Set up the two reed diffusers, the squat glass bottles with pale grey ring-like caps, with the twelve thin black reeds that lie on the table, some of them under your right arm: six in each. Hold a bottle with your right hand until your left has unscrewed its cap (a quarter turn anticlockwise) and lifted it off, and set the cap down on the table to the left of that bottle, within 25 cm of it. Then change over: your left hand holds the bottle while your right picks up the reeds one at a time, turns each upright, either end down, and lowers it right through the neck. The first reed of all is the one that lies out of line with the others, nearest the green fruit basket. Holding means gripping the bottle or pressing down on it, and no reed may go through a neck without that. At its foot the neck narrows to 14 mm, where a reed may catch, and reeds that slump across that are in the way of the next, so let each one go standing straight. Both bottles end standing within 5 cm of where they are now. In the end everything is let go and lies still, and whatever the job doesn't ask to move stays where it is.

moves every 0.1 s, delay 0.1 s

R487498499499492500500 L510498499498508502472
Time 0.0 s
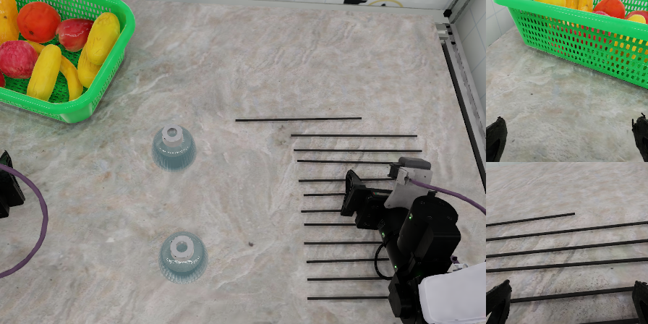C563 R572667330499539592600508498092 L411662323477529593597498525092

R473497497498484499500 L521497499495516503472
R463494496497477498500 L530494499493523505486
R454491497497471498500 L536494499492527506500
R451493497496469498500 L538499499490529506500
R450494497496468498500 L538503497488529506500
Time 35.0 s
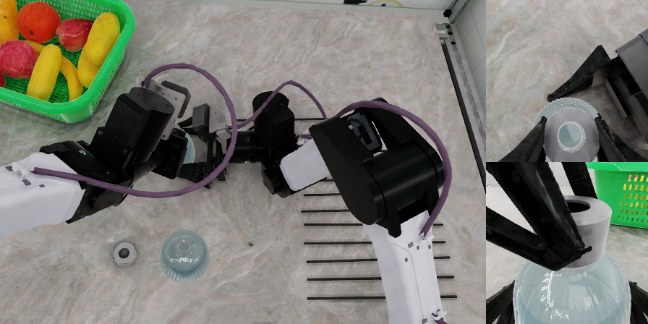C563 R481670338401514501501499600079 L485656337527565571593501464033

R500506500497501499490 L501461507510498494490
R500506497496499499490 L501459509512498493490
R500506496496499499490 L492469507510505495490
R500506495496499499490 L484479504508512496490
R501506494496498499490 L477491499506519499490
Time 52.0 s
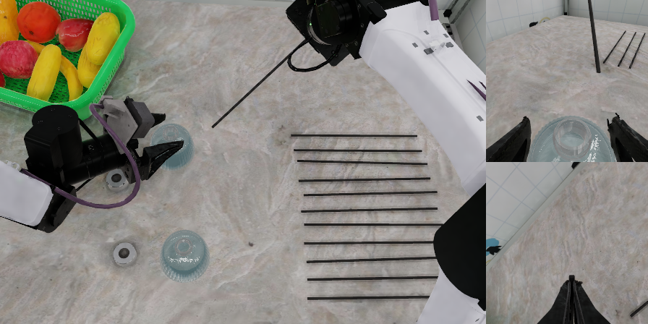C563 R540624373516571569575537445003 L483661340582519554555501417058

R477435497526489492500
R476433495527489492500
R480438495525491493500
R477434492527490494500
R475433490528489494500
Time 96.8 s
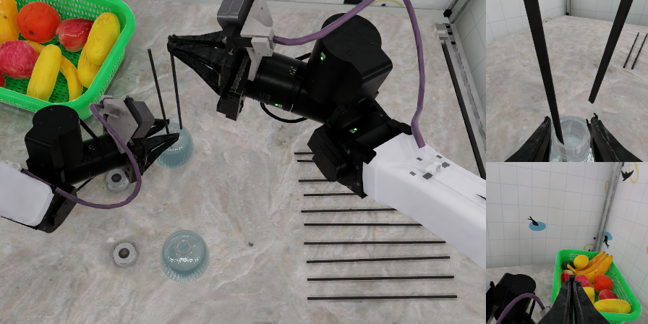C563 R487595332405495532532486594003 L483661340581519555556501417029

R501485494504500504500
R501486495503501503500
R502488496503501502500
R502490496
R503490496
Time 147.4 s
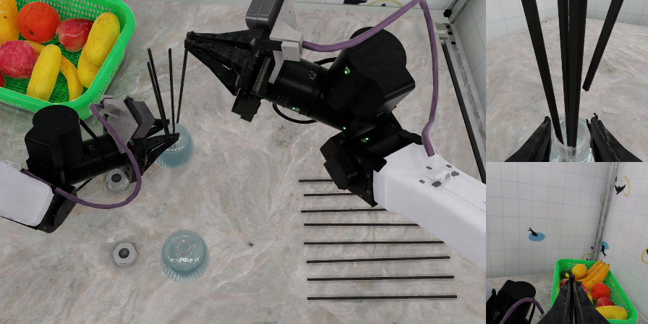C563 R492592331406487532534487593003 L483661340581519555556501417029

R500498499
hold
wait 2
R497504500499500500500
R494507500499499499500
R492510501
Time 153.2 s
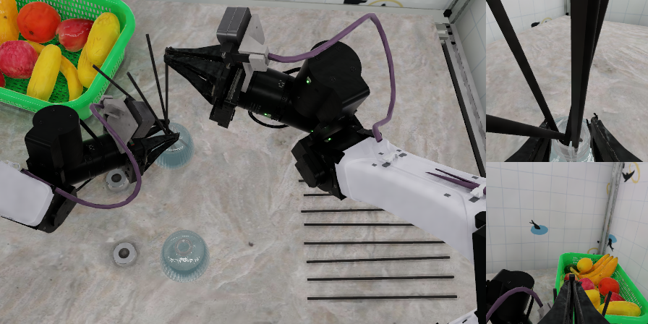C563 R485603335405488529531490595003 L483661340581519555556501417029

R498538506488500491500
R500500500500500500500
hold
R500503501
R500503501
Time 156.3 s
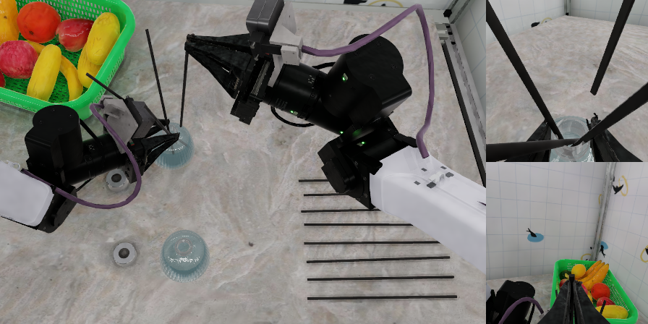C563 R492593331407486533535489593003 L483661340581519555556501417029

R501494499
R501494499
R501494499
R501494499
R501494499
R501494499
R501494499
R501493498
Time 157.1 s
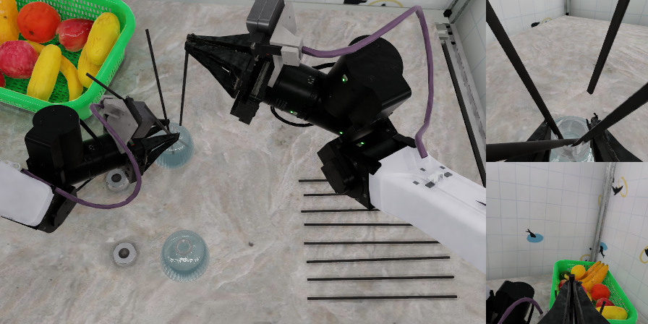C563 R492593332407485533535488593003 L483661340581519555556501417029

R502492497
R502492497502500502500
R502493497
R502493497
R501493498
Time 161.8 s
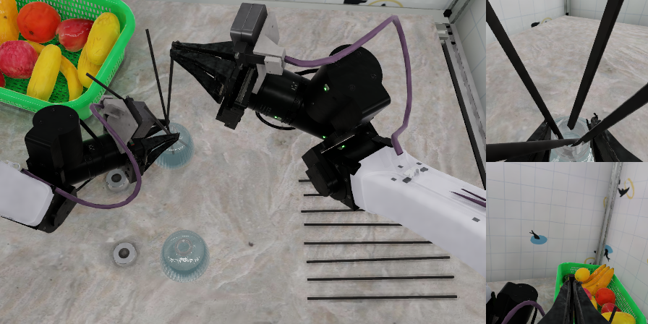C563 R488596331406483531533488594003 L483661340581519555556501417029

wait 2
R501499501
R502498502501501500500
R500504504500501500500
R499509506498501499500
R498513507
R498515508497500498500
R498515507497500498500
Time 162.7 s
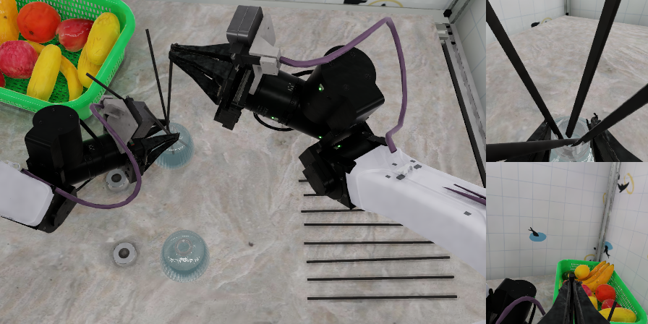C563 R487599332406485531533489594003 L483661340581519555556501417029

R498514506
R498514506498500499500
R498514506498500499500
R497513505497500499500
R497512504497500499500
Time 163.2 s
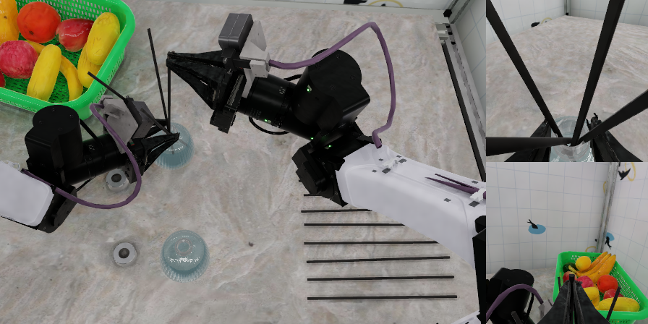C563 R486605335406488532533492594003 L483661340581519555556501417029

R496512503497499499500
R495513502496499499500
R494513501497498499500
R493513500497498499500
R493513500
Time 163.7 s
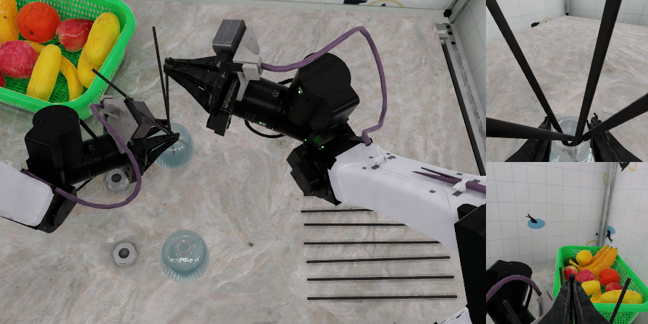C563 R484610336406491532533494594003 L483661340581519555556501417029

R492512500
R494508499
R494507498
R494506497499497501500
R493507497499497501500
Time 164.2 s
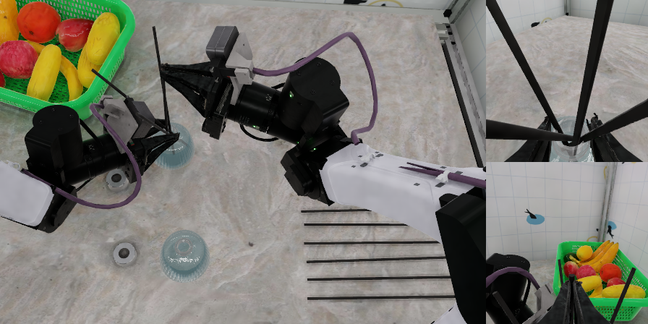C563 R483614337406492532533495594003 L483661340581519555556501417029

R493509498499497500500
R494508497498497500500
R495507497498497500500
R495507497498497500500
R495507497498497499500
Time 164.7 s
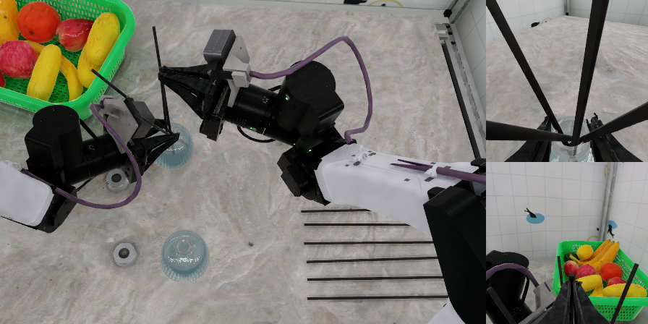C563 R482615337406491532533495594003 L483661340581519555556501417029

R495507497498497499500
R495507497498497499500
R495507497497497499500
R496507497497497499500
R495507497497497499500
R496507497497497499500
R496507497497497499500
R495507497497497499500
R496507497497497499500
R496507497497497499500
R496507497497497499500
R496507497497497499514
R496507497497497499510
R496506497498498499505
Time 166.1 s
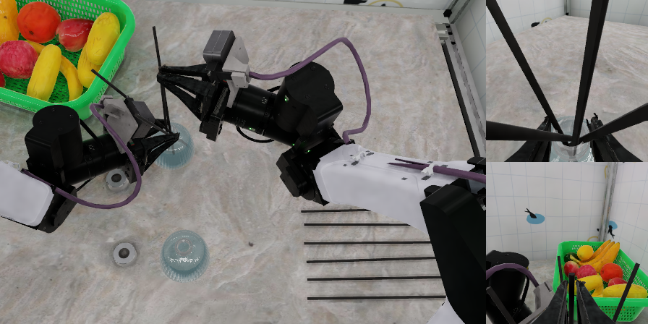C563 R482616337406491532532495594011 L483661340581519555556501417029

R498502498
R499499498
hold
hold
R517484494
R534468489
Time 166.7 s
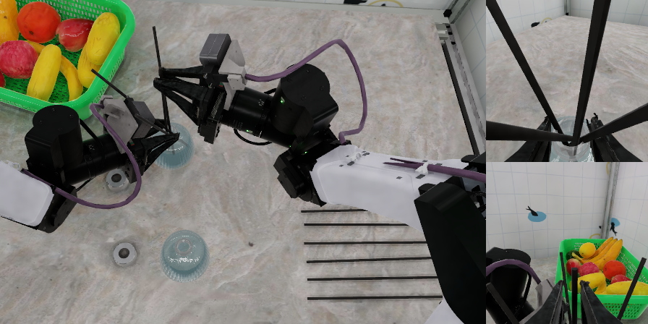C563 R481617337405492531532497595013 L483661340581519555556501417029

R546469483498501494500
R552468482499504490500
R535482485499503490500
R532502485496503486500
R535516486493504483500
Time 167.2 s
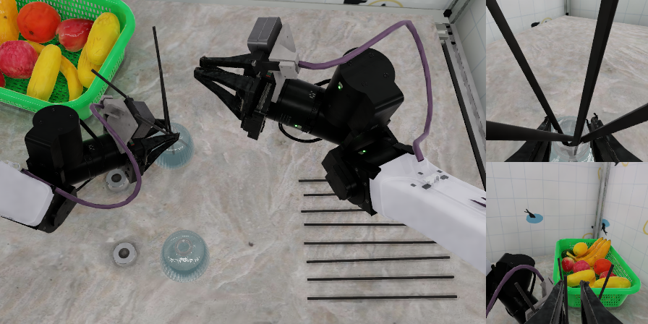C563 R495606333406498535535495593013 L483661340581519555556501417029

R531514488494503486500
R535506484497504485500
R537507481497504484500
R531506485497503487500
R533508483498503486500
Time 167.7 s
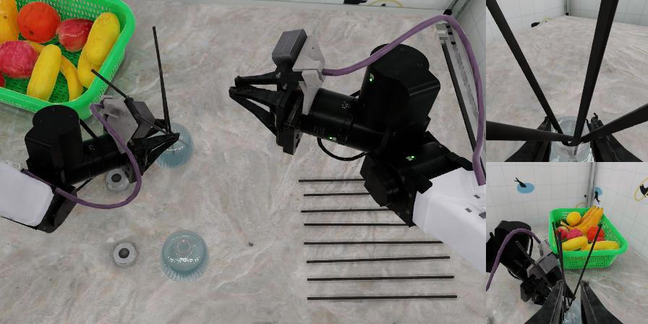C563 R509611329411519542542495591013 L483661340581519555556501417029

R534513482497504484500
R534510483498504485500
R535511482499505484500
R535517483498506482500
R535519484498507482500
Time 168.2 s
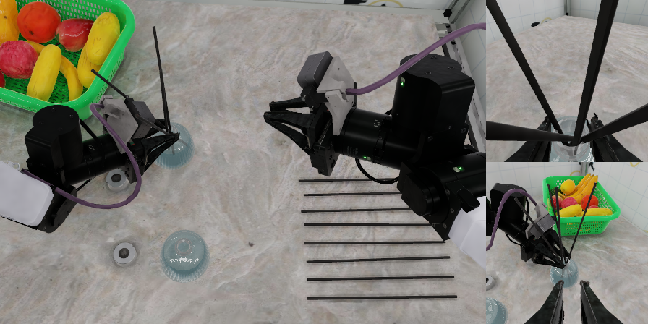C563 R519618324418536544545493589013 L483661340581519555556501417029

R536524486498507480500
R536529488498507479500
R531528490498505481500
R526527492496500479500
R522526493495495477500
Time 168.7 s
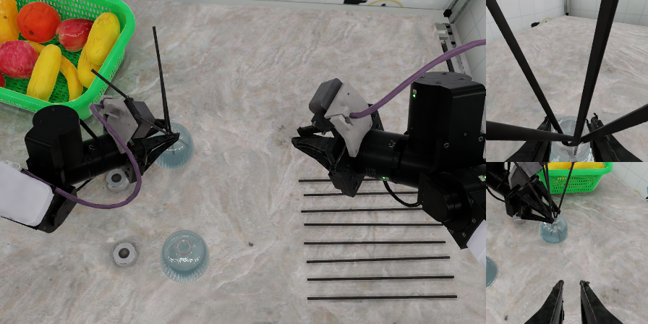C563 R529629322431555547548487587013 L483661340581519555556501417029

R520526497493491475500
R520523501494489474500
R519522501494488474500
R518523500493487474500
R517524500493487474500
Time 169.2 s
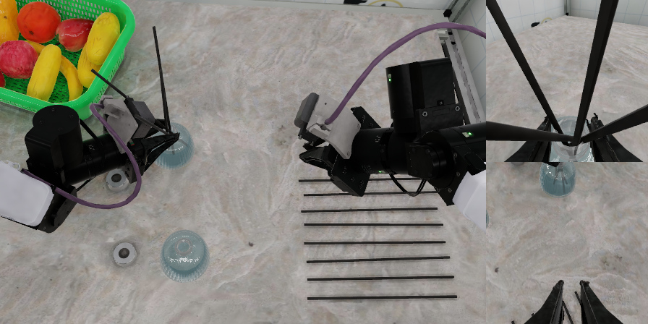C563 R534641323447578533533484593013 L483661340581519555556501417029

R516525500492487474500
R515524499492486474500
R515523500491486474500
R516523501491486473500
R517522500491486473500
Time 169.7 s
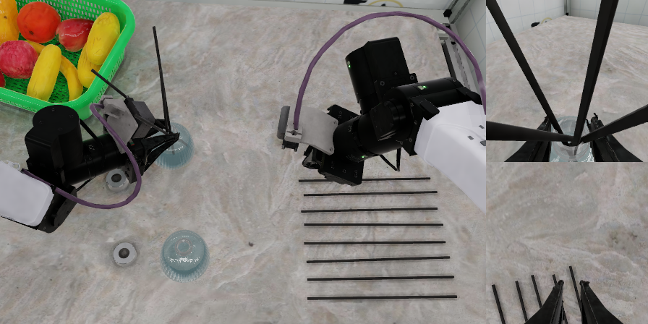C563 R537654327469593518514486598013 L483661340581519555556501417029

R517523499490486473500
R517522499490487473500
R515520500492490480500
R513517499494493486500
R511513498496496492500
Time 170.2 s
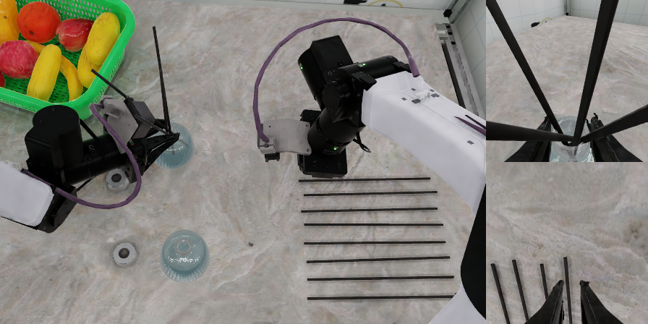C563 R540666329493599507498493600013 L483661340581519555556501417029

R508509500498497494500
R506508501498497496500
R505508501499497497500
R504508500498497497500
R504507500498497497500
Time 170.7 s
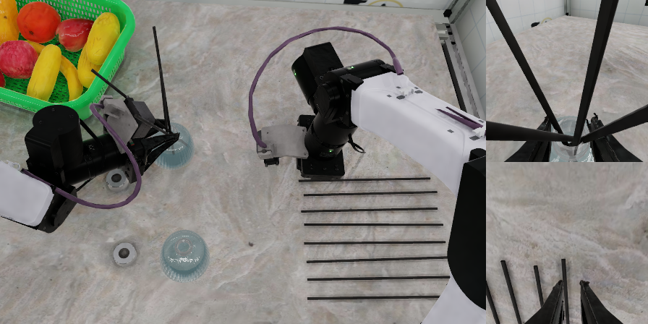C563 R540669330495600506497493600013 L483661340581519555556501417029

R505508499498497497500
R505508499498498497500
R505504498498498498500
R505503496498498498500
R505501495498498497500
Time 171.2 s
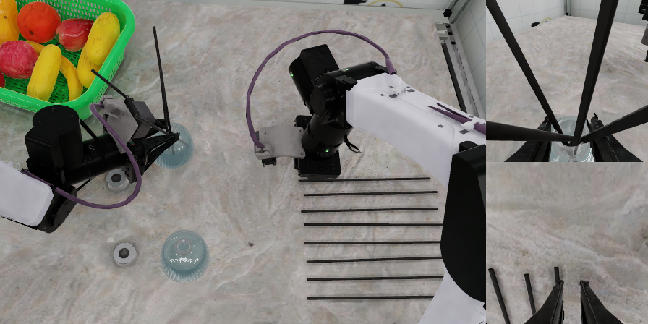C563 R540672332495600506497493600013 L483661340581519555556501417029

R506501495497498497500
R506501494497498497500
R505501494497498498500
R505501494497498498500
R505500494497498498500
R506500494497498497500
R506500494497498497500
R506501494497498497500
R506500494497498497500
R506501494497498497500
R509508490494497497511
R512516485492495496511
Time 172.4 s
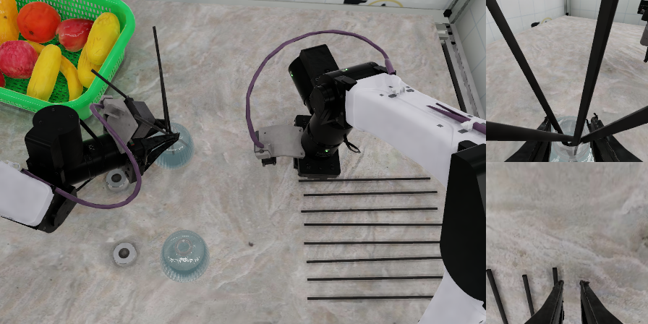C563 R540672332496600506496493600018 L483661340581519555556501417029

R512519484490495495506
R512520484490496495500
R510517486491497495500
R510514487492498496500
R510512487492498496500
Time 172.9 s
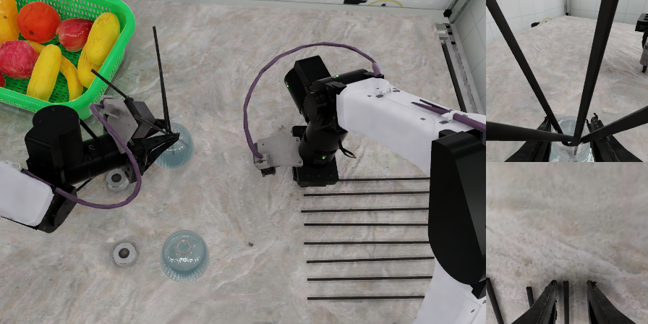C563 R541678329498600500493500600023 L483661340581519555556501417029

R511514487492498496500
R510513487492498496495
R510513487492498496495
R510513486492499496493
R510513485491499496493
R511513485491499496493
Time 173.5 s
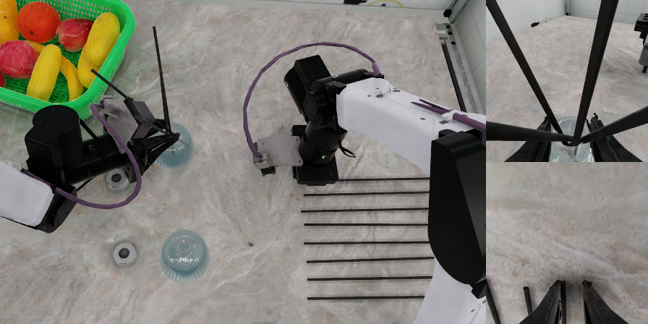C563 R541678330498600501493499600016 L483661340581519555556501417029

R511513485491499496494
R510513485491499496495
R510513484491498496495
R510513484491498496495
R510513484491499496500
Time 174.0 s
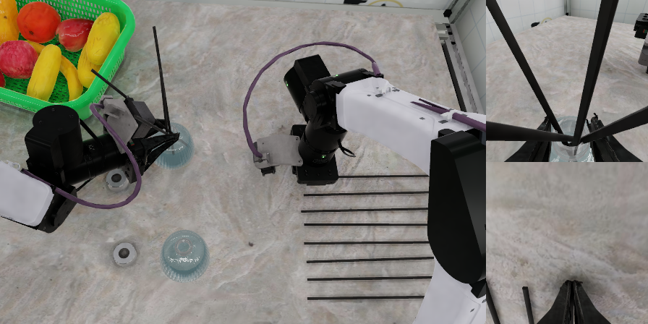C563 R541678330498600501493499600003 L483661340581519555556501417029

R510513484491499496500
R510513484491499496500
R511513484491499496506
R509500487493499497500
R506486490495498497500
R504474492497498498500
R503461495499498499500
R492444499502501505500
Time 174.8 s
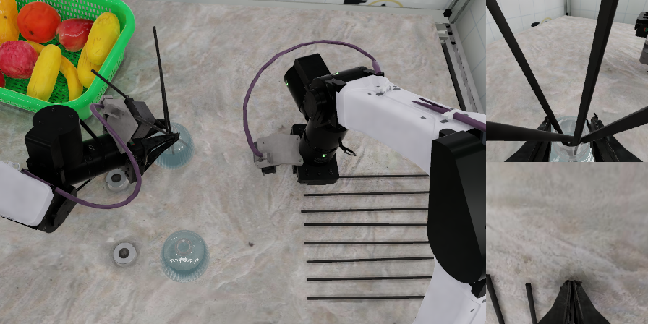C563 R541676330499600500493500600003 L483661340581519555556501417029

R481429499504503510500
R468421498505505517500
R459421494505507522500
R458425489503508525500
R459427487502509526500
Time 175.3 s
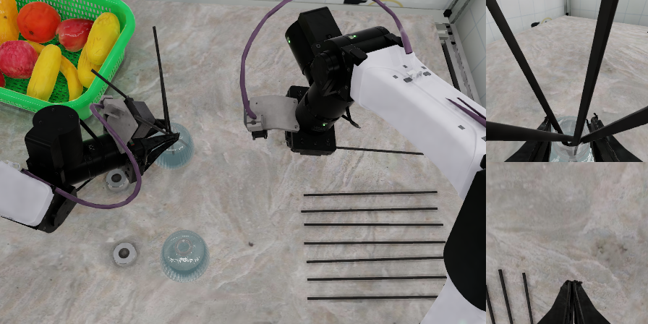C563 R529652335481597513499487599003 L483661340581519555556501417029

R462427488503509527500
R463425489504509528500
R466425489505509529500
R468424490506509530500
R470425493508509530500
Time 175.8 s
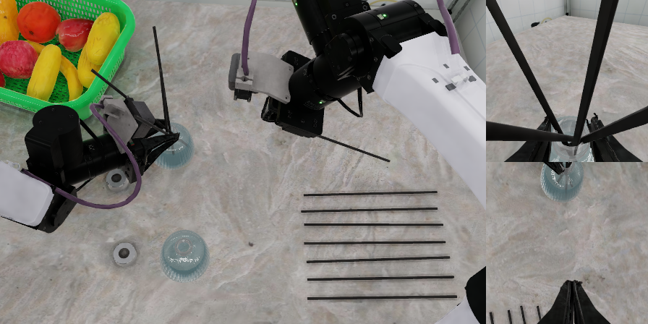C563 R517631334457588521515484598003 L483661340581519555556501417029

R471424496510508531500
R470424497510506532500
R471425496509504533500
R471429495508502534500
R472432494508500534500
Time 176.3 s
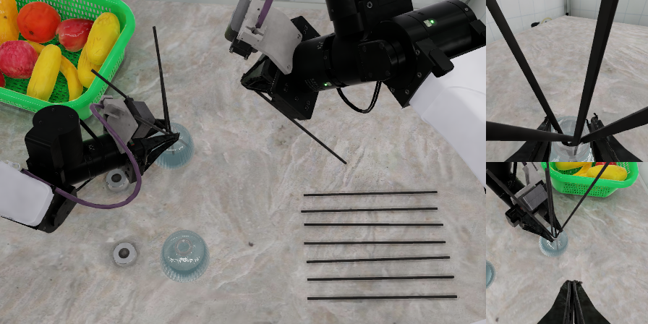C563 R507610334433567534531484594003 L483661340581519555556501417029

R474436494508498534500
R476436496508497534500
R478438497509497534500
R480438497510497534500
R483441496511497533500
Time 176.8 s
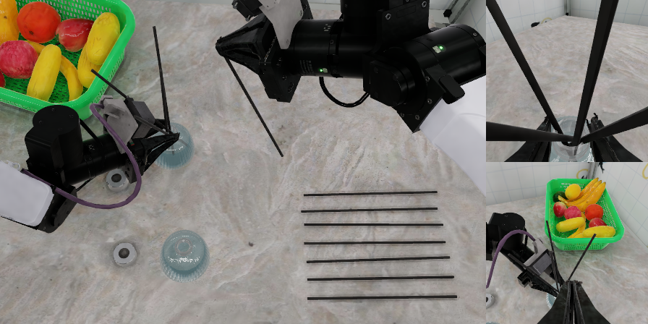C563 R499597336416539537538494592003 L483661340581519555556501417029

R485441495513496533500
R489446495513497532500
R493451494514497531500
R494462496513497524500
R495469496512497517500
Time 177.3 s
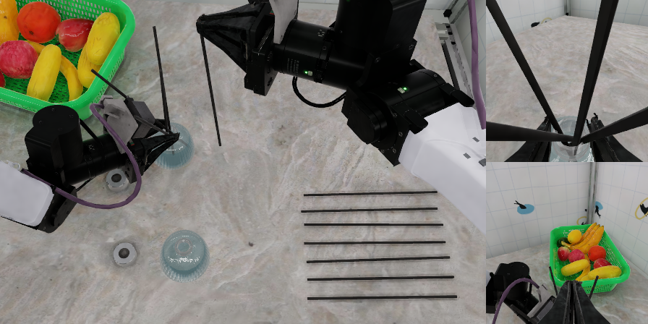C563 R494592338409510539540503592003 L483661340581519555556501417029

R495475497511497511500
R495487499508497507500
R495497501506498504500
R496501501504498503500
R497500500504498503500
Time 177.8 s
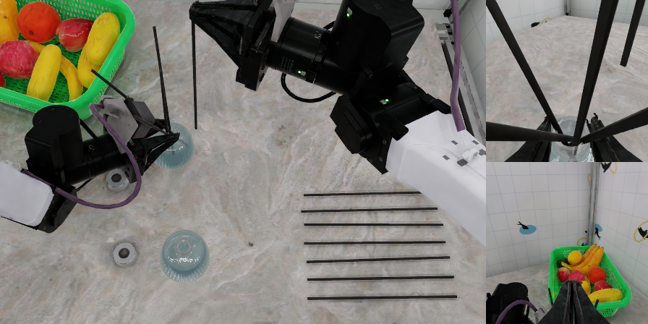C563 R492590339408500539539501592003 L483661340581519555556501417029

R497498500504498503500
R497498500504498502500
R497498499504498502500
R498497498503498502500
R499495496503499502500
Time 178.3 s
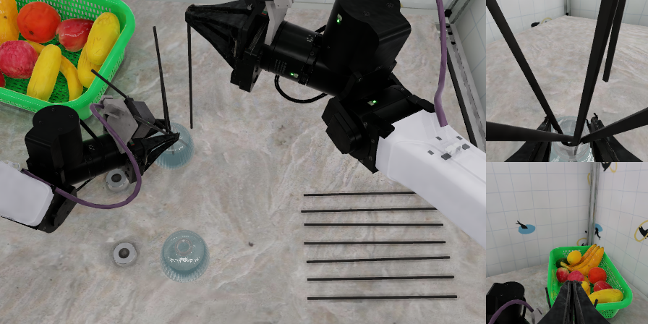C563 R491591340408499539539500592003 L483661340581519555556501417029

R500494496503499502500
R500494496503499501500
R501493497503499501500
R501493497503499501500
R501493497503499501500
R501493497503499501500
R501493497503499501500
R501493497503499501500
R501493497503499501500
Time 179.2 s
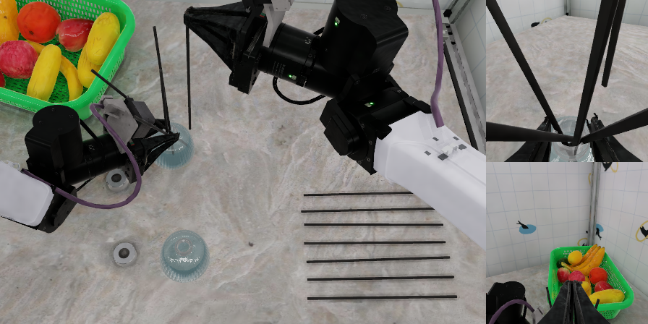C563 R491592340408499538538500592003 L483661340581519555556501417029

R501494498
R501495498
R501496499
R501496499
R501496499
R501496499
R501497499
R501497499
R501497499
R501497499
R501497499
R501497499
R501497499
R497500499502499501500
R492502499
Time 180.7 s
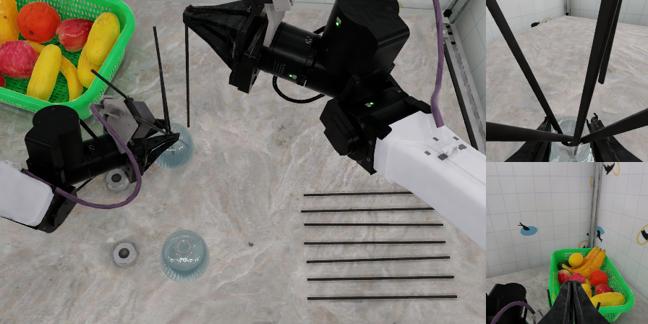C563 R491591340407497537537499593003 L483661340581519555556501417029

R488505499502497501500
R487510500
R487513502500498500500
R491512503
R492510502
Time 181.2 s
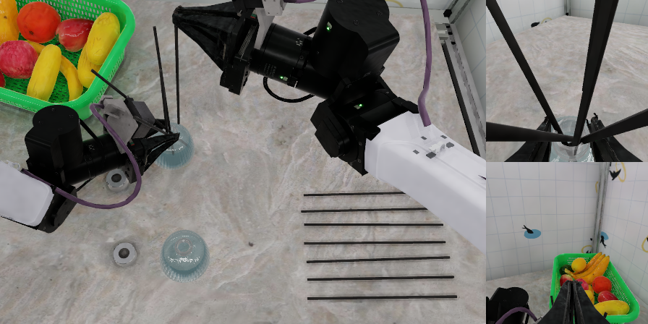C563 R487591339406494534534497594003 L483661340581519555556501417029

R492511502499499500500
R490513503499498500500
R490515504
R492513503
R495509502
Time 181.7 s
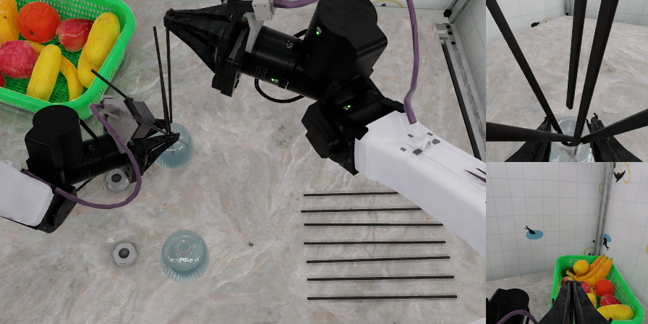C563 R485592339406493533533496594003 L483661340581519555556501417029

R496507501
R497508502
R497508502
R497509502
R497509502
R497509502
R497509502
R497509502
R497509502
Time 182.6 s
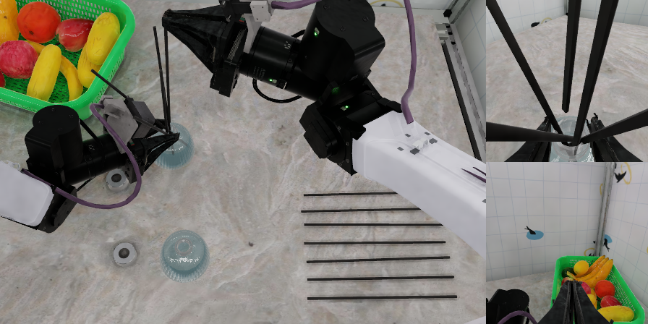C563 R485592339406493532533495594003 L483661340581519555556501417029

R498507501
R499504501
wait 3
R499501500
R499502499
R499506501499500499500
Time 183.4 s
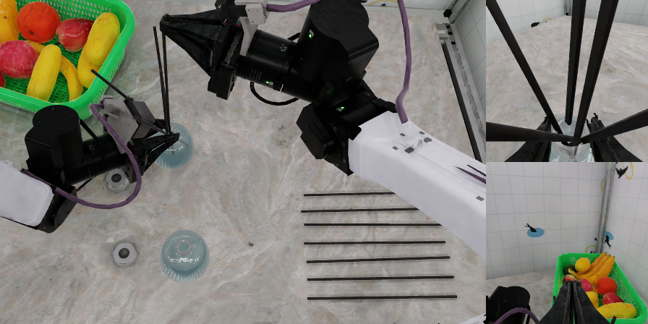C563 R484594338405494532532496595003 L483661340581519555556501417029

R499509503498500499500
R498512505497500498500
R498515506497500498500
R498515506497500498500
R498515506497500498500
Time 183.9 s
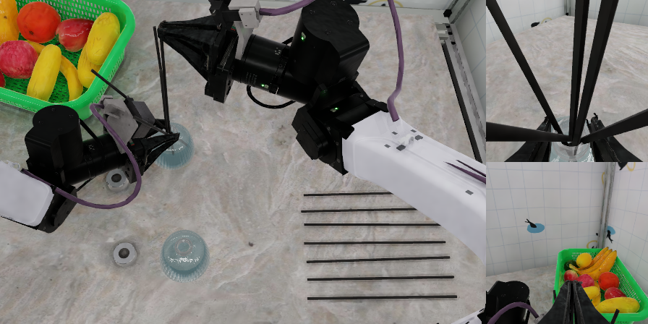C563 R483599340405497532532499595003 L483661340581519555556501417029

R498514506497500498500
R498515506497500498500
R498515506497500498500
R498513505
R499511505
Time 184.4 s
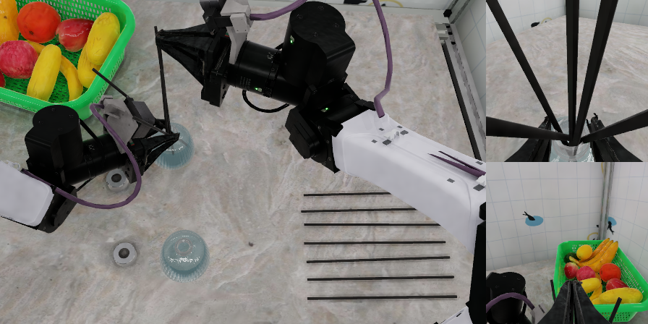C563 R482604342405500532532502595003 L483661340581519555556501417029

R499508503
R500506503499500499500
R500508503
R499510504498500499500
R499511504
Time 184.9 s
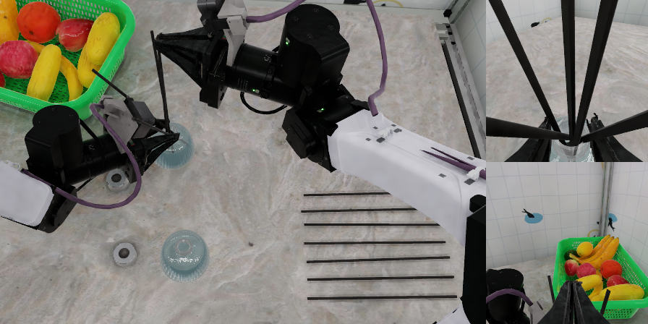C563 R481606343405501532532503595003 L483661340581519555556501417029

R500509503
R500504502
hold
hold
hold
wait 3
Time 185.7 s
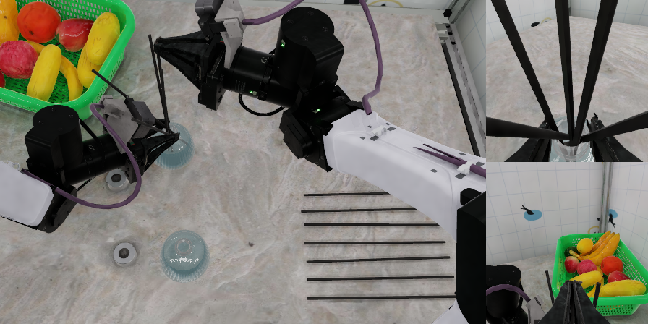C563 R481609343405502532532504595003 L483661340581519555556501417029

hold
hold
hold
R501499500500501500514
R501499500500501500510
R501499500500501500505
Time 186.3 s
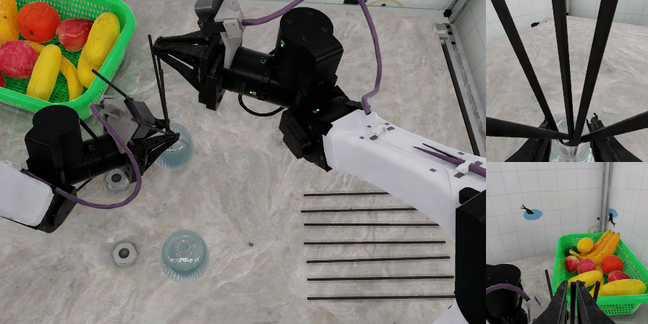C563 R481609343405502532532504595014 L483661340581519555556501417029

hold
hold
hold
hold
R516486493500500499500
